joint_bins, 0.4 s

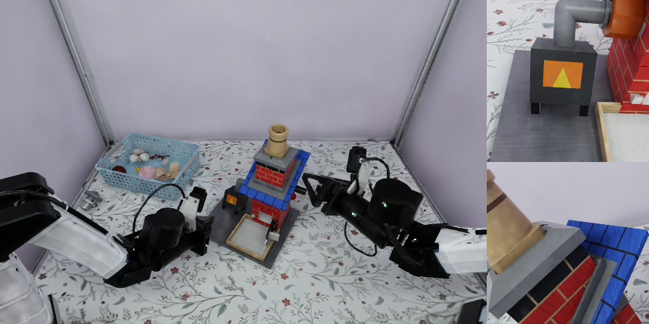R joints 48 73 26 42 16 33, 288 -139 232, 84 53 -7, 43 -74 -52, 61. L joints -54 96 25 48 -19 -14, 280 113 93, 78 -51 -36, -51 -86 9, 0. Camera -184 17 678, 77 1 -64, 1 -100 -1

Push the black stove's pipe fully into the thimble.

128 128 128 128 128 128 168 128 132 124 130 127 128 0
